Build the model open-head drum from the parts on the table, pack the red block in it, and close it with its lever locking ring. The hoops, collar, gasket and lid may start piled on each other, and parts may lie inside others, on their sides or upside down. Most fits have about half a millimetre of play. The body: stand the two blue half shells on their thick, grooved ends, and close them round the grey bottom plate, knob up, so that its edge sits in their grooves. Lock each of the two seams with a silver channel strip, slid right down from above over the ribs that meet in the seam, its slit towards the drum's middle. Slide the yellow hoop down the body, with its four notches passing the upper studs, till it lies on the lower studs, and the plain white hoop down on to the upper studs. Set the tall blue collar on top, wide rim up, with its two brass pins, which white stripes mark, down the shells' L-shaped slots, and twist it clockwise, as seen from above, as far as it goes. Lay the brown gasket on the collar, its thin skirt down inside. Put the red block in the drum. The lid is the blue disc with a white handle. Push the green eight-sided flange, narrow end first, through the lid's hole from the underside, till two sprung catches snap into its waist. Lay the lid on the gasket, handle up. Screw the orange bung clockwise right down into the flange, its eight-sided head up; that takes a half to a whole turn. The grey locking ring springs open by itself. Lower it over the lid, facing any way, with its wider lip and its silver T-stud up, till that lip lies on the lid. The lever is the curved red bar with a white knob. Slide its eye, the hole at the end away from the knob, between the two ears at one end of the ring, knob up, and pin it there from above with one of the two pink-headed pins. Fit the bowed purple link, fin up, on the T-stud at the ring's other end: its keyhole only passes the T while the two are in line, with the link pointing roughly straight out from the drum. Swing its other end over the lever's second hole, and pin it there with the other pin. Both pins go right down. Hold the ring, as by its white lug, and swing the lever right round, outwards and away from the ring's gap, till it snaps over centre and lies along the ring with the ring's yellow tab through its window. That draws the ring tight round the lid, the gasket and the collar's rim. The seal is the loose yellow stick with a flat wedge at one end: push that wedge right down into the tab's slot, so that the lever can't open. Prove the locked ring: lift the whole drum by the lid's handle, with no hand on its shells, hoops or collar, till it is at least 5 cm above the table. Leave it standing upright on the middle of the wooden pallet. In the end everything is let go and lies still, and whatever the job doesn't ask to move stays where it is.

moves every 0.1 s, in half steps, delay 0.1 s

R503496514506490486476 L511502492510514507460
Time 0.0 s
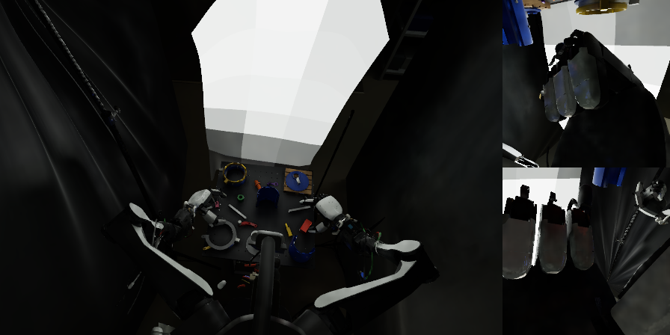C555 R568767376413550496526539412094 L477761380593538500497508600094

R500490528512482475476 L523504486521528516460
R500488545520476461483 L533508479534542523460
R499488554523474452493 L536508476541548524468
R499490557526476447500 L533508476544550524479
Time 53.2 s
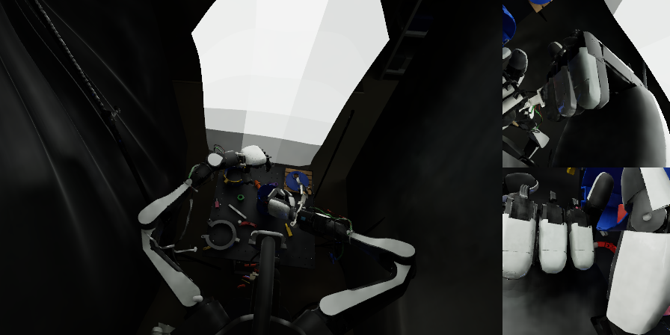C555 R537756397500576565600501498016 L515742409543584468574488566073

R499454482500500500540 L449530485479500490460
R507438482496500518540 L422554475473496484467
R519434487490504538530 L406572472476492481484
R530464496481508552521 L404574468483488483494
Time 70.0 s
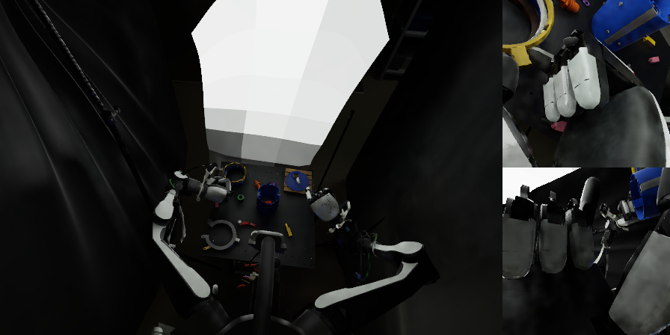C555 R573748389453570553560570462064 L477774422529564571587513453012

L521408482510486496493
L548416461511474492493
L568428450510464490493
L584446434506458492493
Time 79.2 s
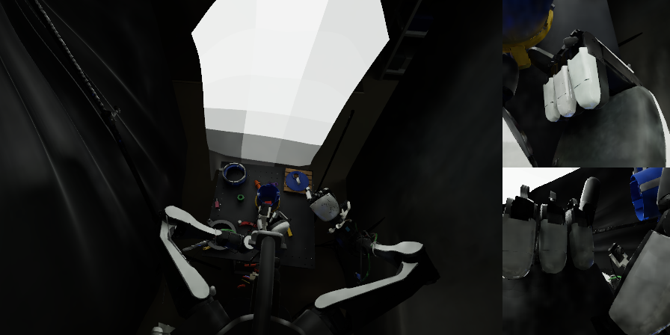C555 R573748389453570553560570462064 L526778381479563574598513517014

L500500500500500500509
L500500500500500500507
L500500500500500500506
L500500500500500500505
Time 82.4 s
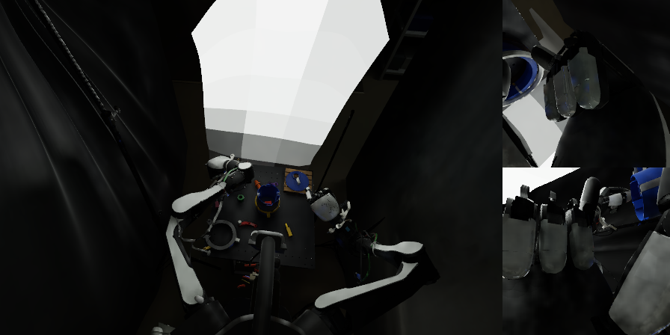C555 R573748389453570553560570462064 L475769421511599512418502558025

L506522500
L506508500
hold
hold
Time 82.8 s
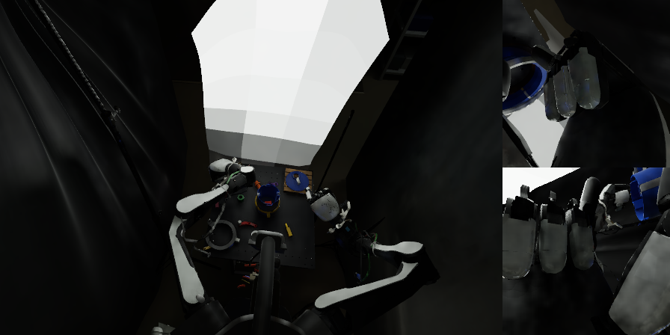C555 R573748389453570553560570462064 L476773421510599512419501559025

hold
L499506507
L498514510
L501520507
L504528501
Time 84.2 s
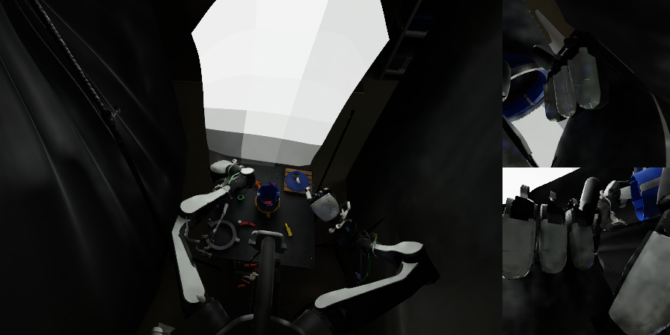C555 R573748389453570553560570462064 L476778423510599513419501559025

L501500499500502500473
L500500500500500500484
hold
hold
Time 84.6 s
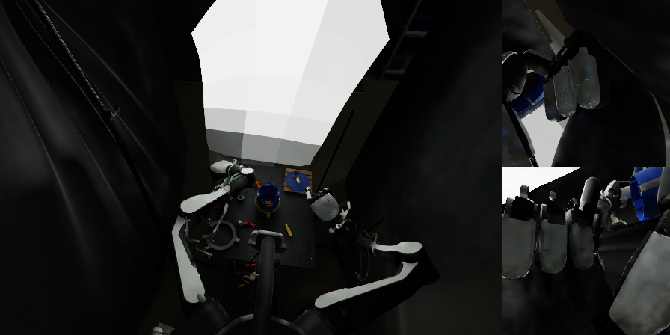C555 R573748389453570553560570462064 L476778423510599513419501559000

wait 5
L497464497500500500531
L496426496500500500531
L494404497501500499526
L489406497503498500516
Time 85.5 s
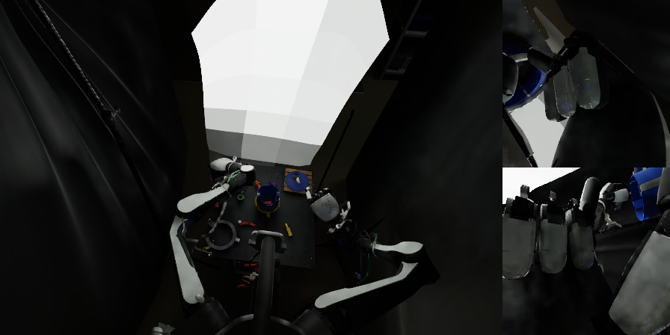C555 R573748389453570553560570462064 L477770422510599512420501560016

L490446496500498500511
L496480499500498500508
L499500499500500500506
L500502497500500500505
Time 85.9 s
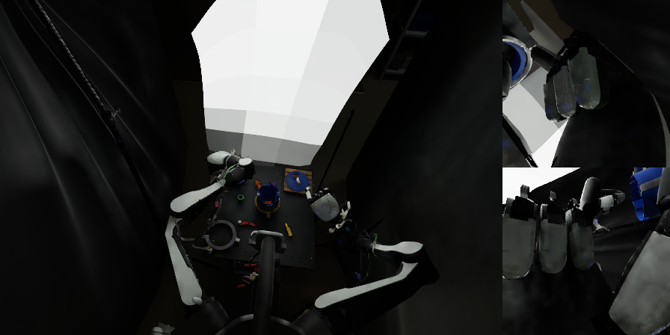C555 R573748389453570553560570462064 L475760422510599513419500558024

L500500497500500500505
L500500500500500500505
L500500500500500500505
hold
L493500515511514494500
L486498531521526490500
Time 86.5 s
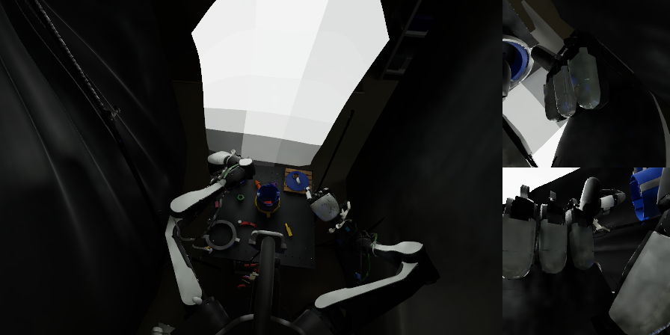C555 R573748389453570553560570462064 L476760422511598514420500560025

L468502542528542486500
L456504549533550485500
L453508546527558485500
L453508541520560489500
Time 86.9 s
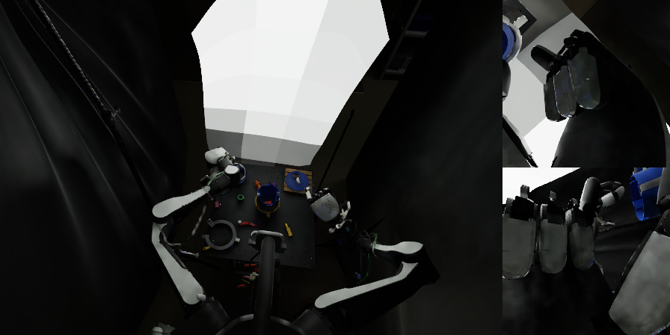C555 R573748389453570553560570462064 L474761431527592528440494580025

L456508535511560492500
L457510531506558494500
L464510527497556494500
L466512519493554499500
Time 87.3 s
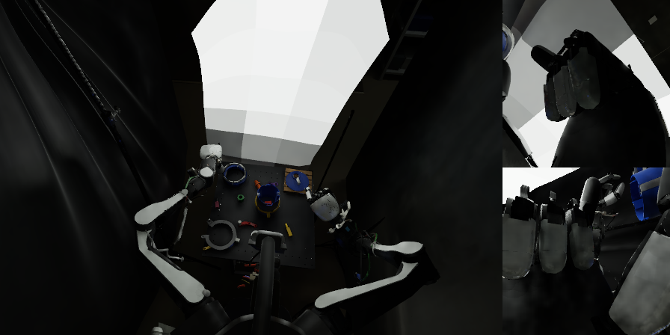C555 R573748389453570553560570462064 L470763437545587519478490597025

L473510515489552497500
L479514510486550497500
L500526508487538496500
L518538507490526496500
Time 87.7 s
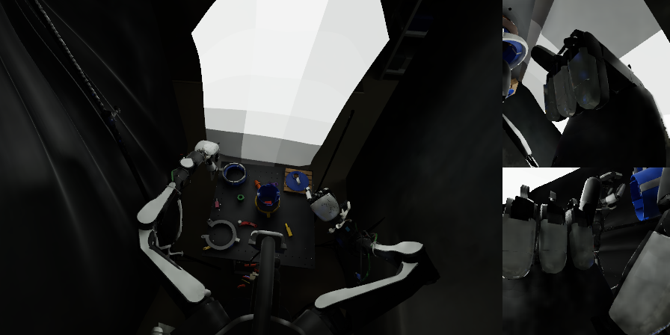C555 R573748389453570553560570462064 L465765440549587497512497599025

L525540503494514497500
L525536500497506500500
L518522499
L510510499
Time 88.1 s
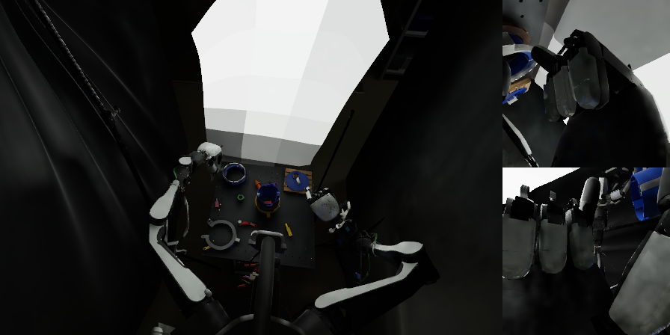C555 R573748389453570553560570462064 L468771440550586489520500598025

hold
hold
hold
L499512501
L500524500
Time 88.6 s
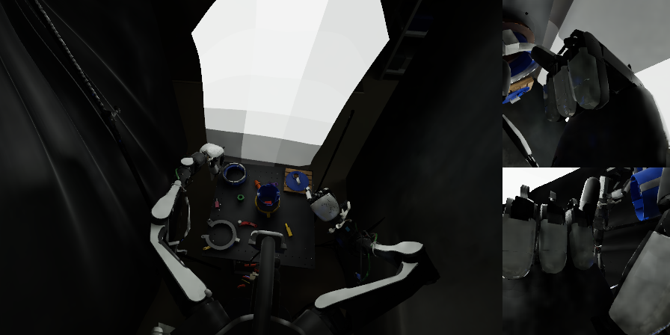C555 R573748389453570553560570462064 L470772440550586489521500598025

L504530499
L513530496
L516522496
L511516497
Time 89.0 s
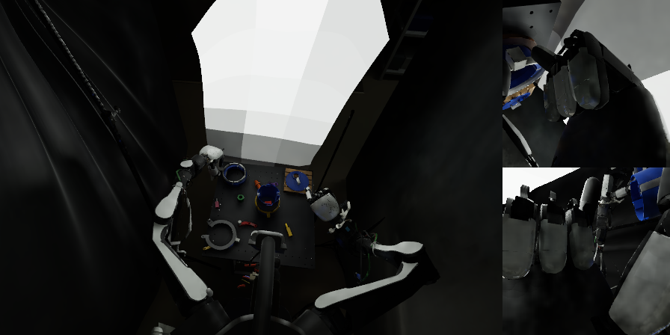C555 R573748389453570553560570462064 L469777440549586490520500598025

L507508499
L503504500
hold
hold
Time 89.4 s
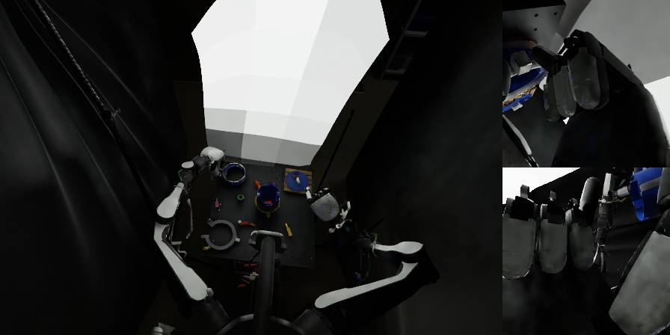C555 R573748389453570553560570462064 L470778440549586490520500598025

L504502499
L504502499
L504502499
hold
L501500499500500500473
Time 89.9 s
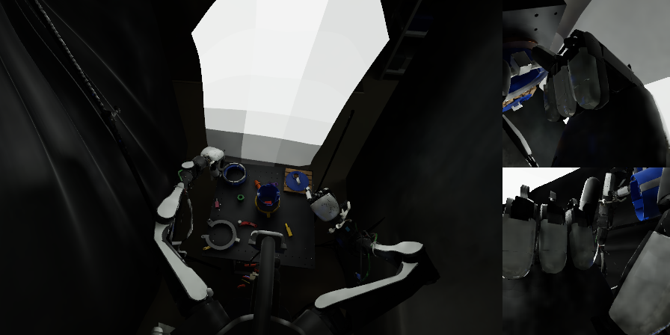C555 R573748389453570553560570462064 L470779440549586489520501598025

L500500500500500500473
L497498500500500500484
L497500500500500500493
L500500500500500500493
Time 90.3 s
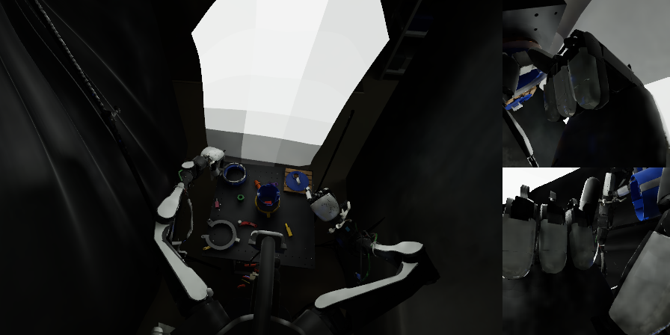C555 R573748389453570553560570462064 L470779440549586489520500598012

L500500500500500500493
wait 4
L500476500
L501450501
L511422486506496494493
L524408468509492492493
L552414438509486489493
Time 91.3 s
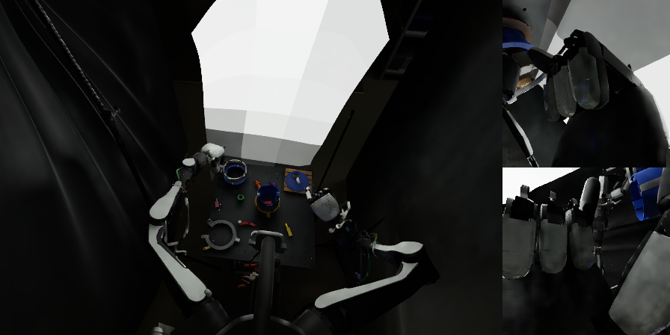C555 R573748389453570553560570462064 L472769439551586491518500598012

L571420424514482489493
L587432409509480489493
L597434396504478490493
L603446385497482494493
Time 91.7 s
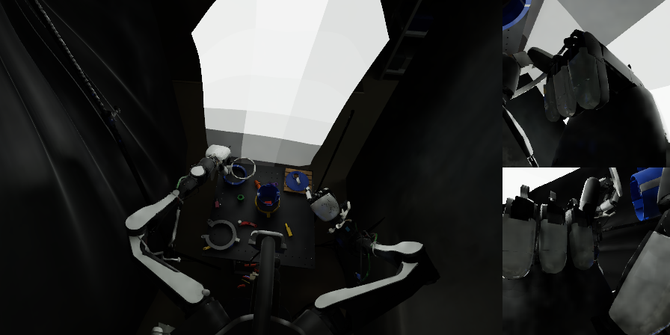C555 R573748389453570553560570462064 L483756427556583505504492600012

L602456381493488501493
L596474384490494507493
L592486388490498510493
L572518419493502510493
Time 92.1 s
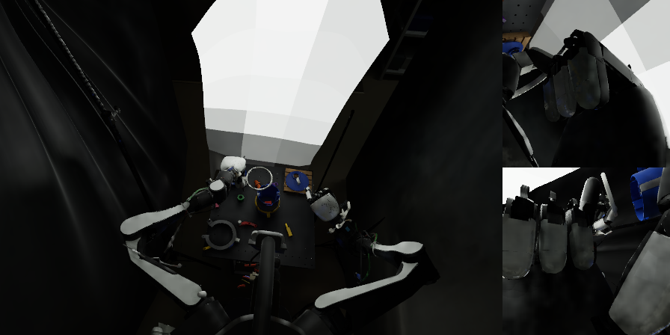C555 R573748389453570553560570462065 L500749406553584506495496600012

L554542447496504507493
L524548476497502506493
L501540496
L497526503
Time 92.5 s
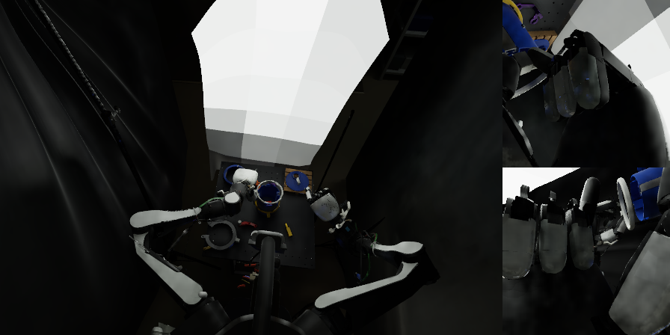C555 R573748389453570553560570462065 L509756396550586501498500600012

L497518506
L500508503
hold
hold
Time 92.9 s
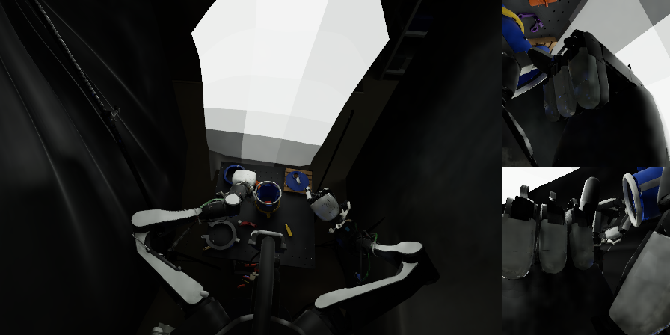C555 R573748389453570553560570462065 L508758397550587502496499600012

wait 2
L501506501500502500493
L503512500499504499493
L503510500
L500512500
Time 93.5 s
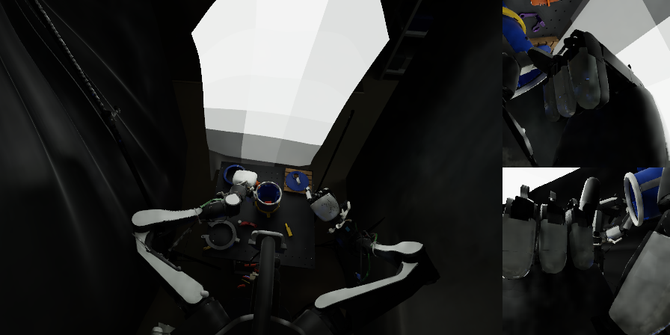C555 R573748389453570553560570462065 L509759397550587501498500600012

L499512501
L500514500
L500518500
L500518500
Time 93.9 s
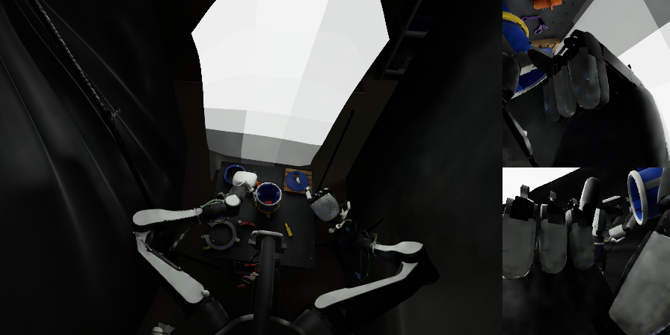C555 R573748389453570553560570462065 L509762397551586501498500600012

L499518499
L499516499
L499518499
L499518499
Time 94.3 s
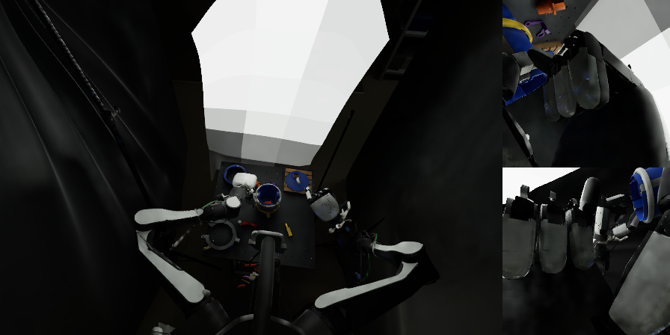C555 R573748389453570553560570462065 L509765397551586501498500600012

L499518499
L500514500
L500510500
L500504500
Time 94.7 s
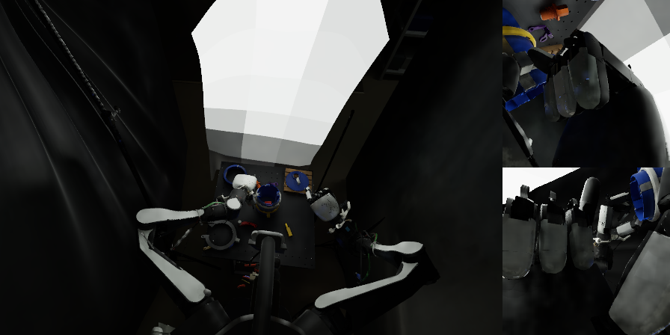C555 R573748389453570553560570462065 L509767397550586501498500600012

hold
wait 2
L499500499500500500520
L500500500500500500520
L500500500500500500516
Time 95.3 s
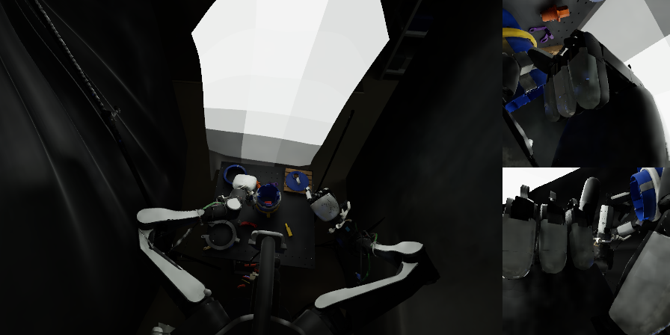C555 R573748389453570553560570462065 L509768397550586501498500600014

L500500500500500500509
L500500500500500500507
L500500500500500500506
L500500500500500500505
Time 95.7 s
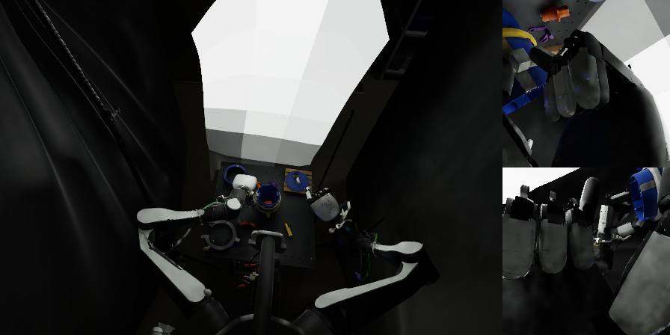C555 R573748389453570553560570462065 L509768397550586501498500600020

L493478499500500500506
L489454497500500497506
L463442519510502499506
L439444538518506502505
L413480566524520510505
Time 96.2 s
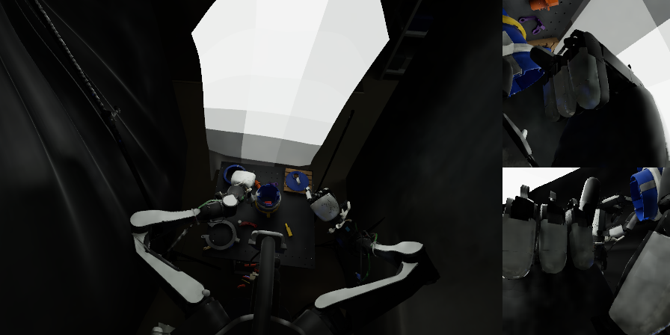C555 R573748389453570553560570462065 L506760399551586502501496600021

L399512585527532519500
L399534585515542530500
L410538577504548538500
L424532574494548540500
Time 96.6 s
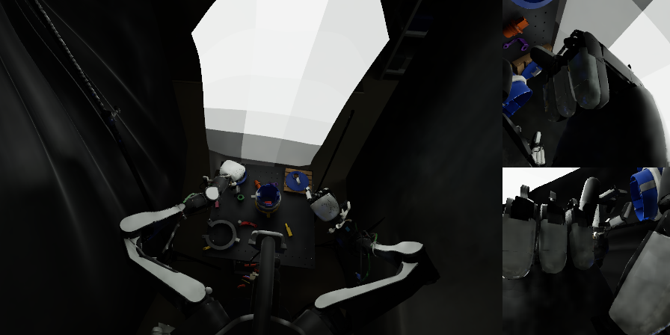C555 R573748389453570553560570462065 L491761412540592504528484595022

L430532574490546544500
L461542552490528530500
L490554530493510515500
L507550507494502506500
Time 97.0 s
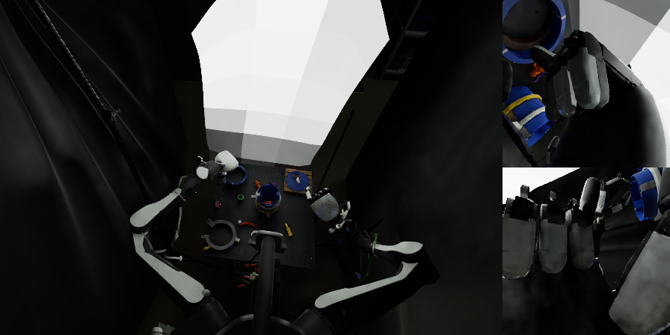C555 R573748389453570553560570462065 L478768425516599494552497585022

L516540496
L510520496
L504506499
hold
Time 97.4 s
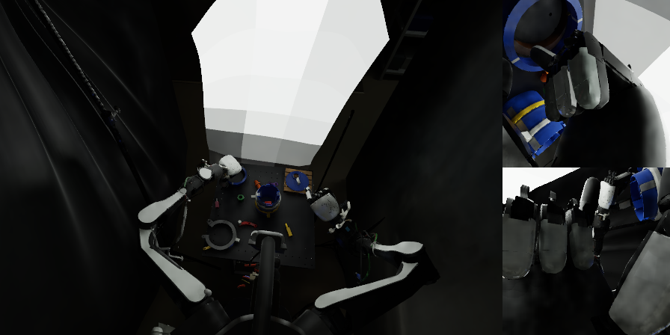C555 R573748389453570553560570462065 L481775424514599490555501584022

hold
hold
L497510503
L496520501503496500500
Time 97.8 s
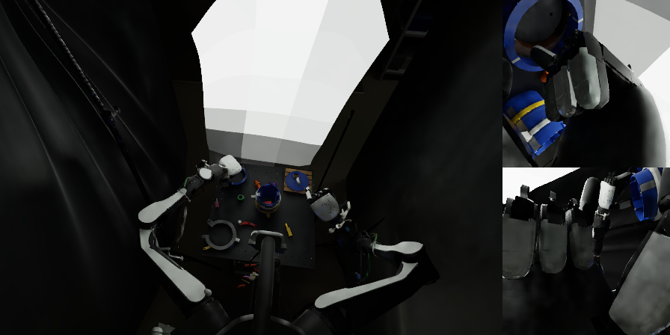C555 R573748389453570553560570462065 L481775424514599490555500584022

L499528499
L504530493
L510522493
L511516494
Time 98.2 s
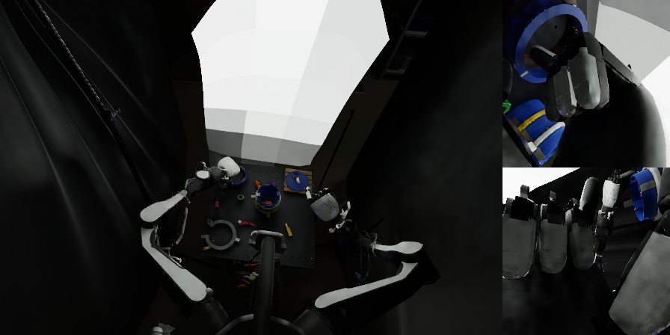C555 R573748389453570553560570462065 L480779424514599493552499585022

L506508497
L503504497
hold
hold
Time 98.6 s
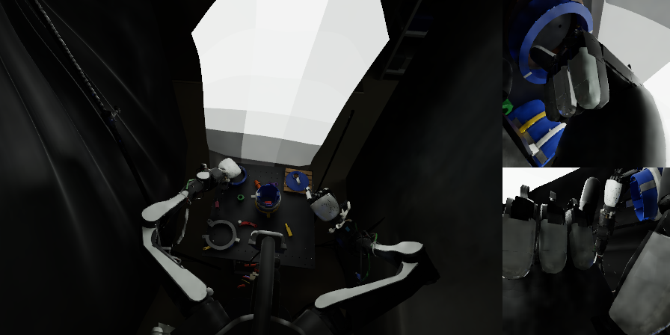C555 R573748389453570553560570462065 L481780424514599492552500585022

L503502500499502499476
L503502500499502499476
L500502500500502500486
hold
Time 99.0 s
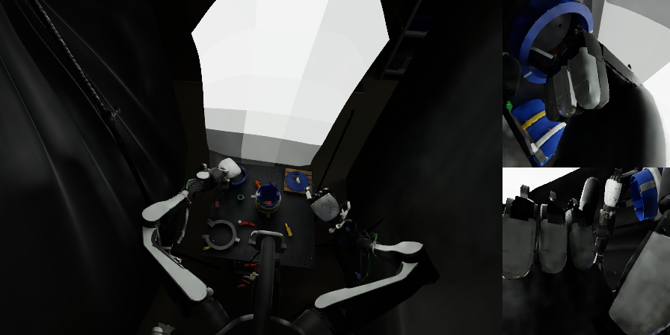C555 R573748389453570553560570462065 L481780424515599491553499585009

hold
hold
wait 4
L503486500
L503472500
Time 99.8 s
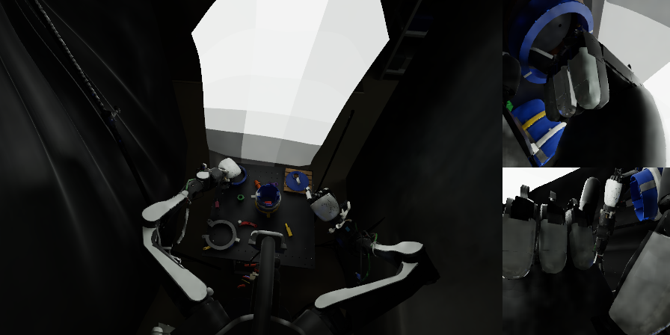C555 R573748389453570553560570462065 L481780424515598491553500585009

L500454503
L499440501506500497496
L521426482517492489496
L544418459523482480496
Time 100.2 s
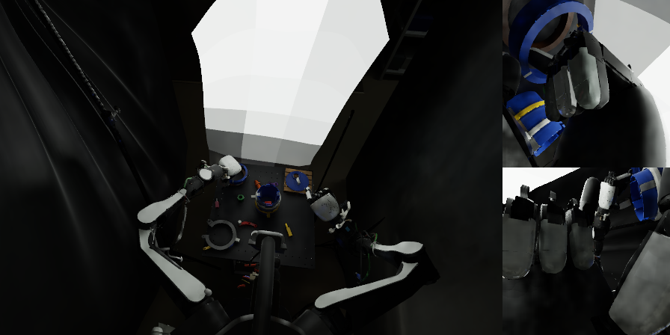C555 R573748389453570553560570462065 L482773423516598493552498585009

L577418444524476473496
L594418447524476471496
L607420443519470473496
L608422442509462475496
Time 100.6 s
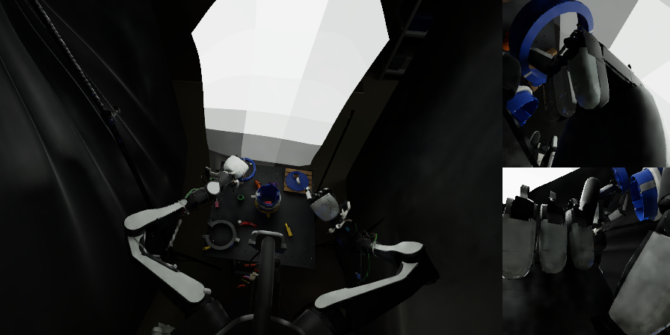C555 R573748389453570553560570462065 L495758415531595511535478591009

L604438423493462487496
L603448408480468500496
L601462398472480514496
L597470396469492525496
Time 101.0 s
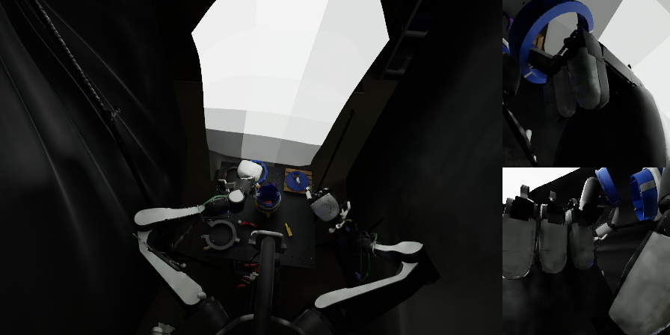C555 R573748389453570553560570462065 L510749401530595512509485598009

L581494417477500520496
L564516440486504511496
L531528466496504507496
L513528479
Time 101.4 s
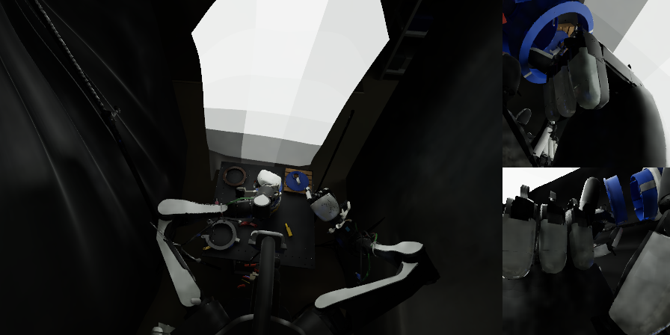C555 R573748389453570553560570462065 L523749386519598499510499599009

L504518490
L503510494
hold
hold
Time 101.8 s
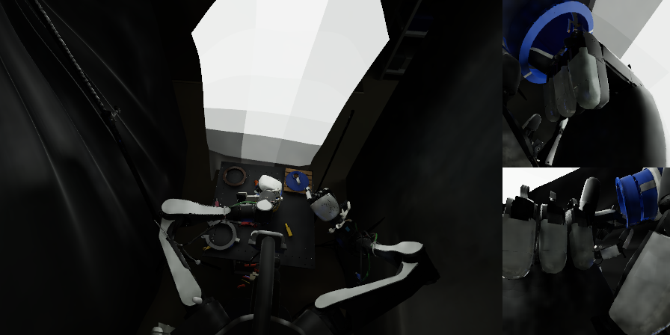C555 R573748389453570553560570462065 L524754384517599498510501600009

L501494501
L500494503
L500496503
hold
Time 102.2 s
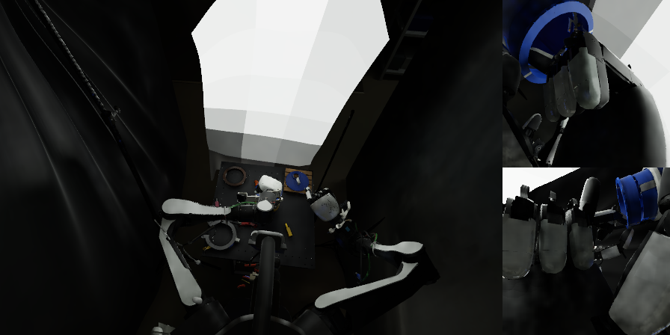C555 R573748389453570553560570462065 L524753384517599498510500600009

hold
hold
L501500504496500499496
L504504507490502498496
L501510507493500499496
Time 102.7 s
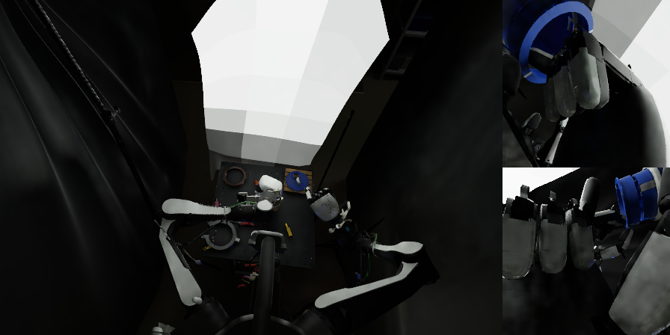C555 R573748389453570553560570462065 L524753384517598497510502599009

L499514507
L497512503
L496508496
L494506491
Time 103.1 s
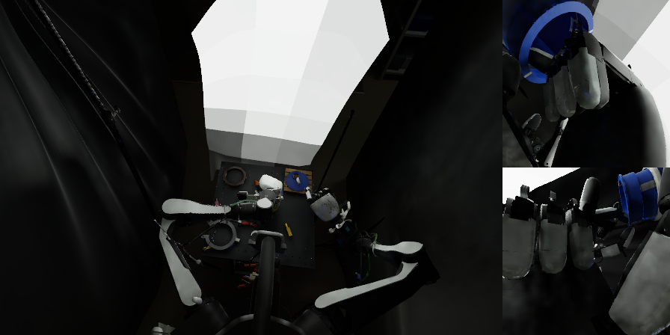C555 R573748389453570553560570462065 L524754385518598495510503599009

L493508493
L496508496503500503496
L499506499504500501496
L500508500506500500496
